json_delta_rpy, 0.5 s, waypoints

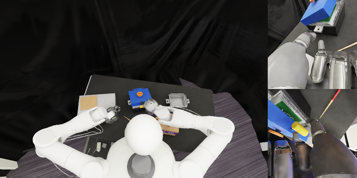R 432 -47 188, 26 15 -95, -84 -45 -30, 37, tips -44 -75 204, -42 -123 202, -23 -72 106, -6 -78 95, 15 -80 89. L 423 155 169, 60 -77 -24, -38 -1 -93, 15, tips -42 86 196, -40 110 196, -18 76 104, 0 81 93, 21 83 87. Camera 10 32 1243, 48 1 -88, 2 -100 0

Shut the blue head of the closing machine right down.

{"right": {"position": {"x": -20.0, "y": -4.6, "z": -56.2}, "rotation": {"roll": 0.4, "pitch": -1.5, "yaw": 0.9}, "grip": 0.42, "thumb": {"thumb_x": 0.0, "thumb_y": -0.2, "thumb_z": 0.0}, "index": {"index_x": 0.0, "index_y": 0.1, "index_z": 0.0}}, "left": {"position": {"x": 0.0, "y": 0.1, "z": 0.0}, "grip": 0.18, "thumb": {"thumb_x": 0.3, "thumb_y": 0.7, "thumb_z": -0.3}, "little": {"little_x": 0.0, "little_y": -0.1, "little_z": 0.1}}}
